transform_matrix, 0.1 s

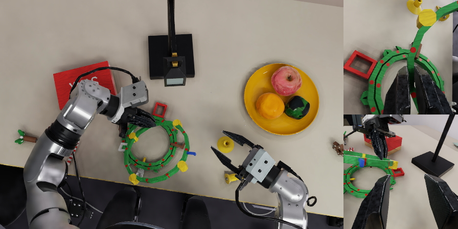R 262 -100 142, 45 89 -12, 89 -43 13, 37. L 289 61 74, -5 -80 -60, -87 -26 42, 6. Camera 136 -17 828, 23 5 -97, 19 -98 0
right matrix: -0.061 0.893 0.446 0.262 0.162 -0.432 0.887 -0.100 0.985 0.127 -0.118 0.142; gripper: 0.037
left matrix: 0.494 -0.868 -0.053 0.289 -0.541 -0.258 -0.801 0.061 0.681 0.424 -0.597 0.074; gripper: 0.006

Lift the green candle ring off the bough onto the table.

right matrix: -0.217 0.873 0.436 0.259 0.059 -0.435 0.899 -0.093 0.974 0.221 0.043 0.167; gripper: 0.024
left matrix: 0.582 -0.810 -0.069 0.281 -0.389 -0.203 -0.898 0.047 0.714 0.549 -0.434 0.094; gripper: 0.000
